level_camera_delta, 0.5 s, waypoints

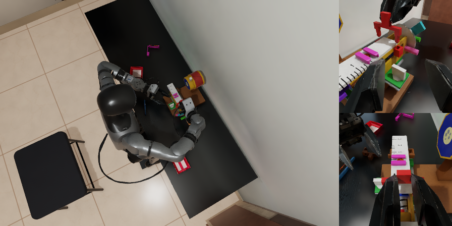R 65 1092 373, -42 47 77, 88 0 48, 15. L -21 1121 395, 87 17 -46, -46 0 -89, 47. Camera 1257, 0 96 28, 100 0 0

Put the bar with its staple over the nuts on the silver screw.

R500504498502499501485 L500501500500500500501
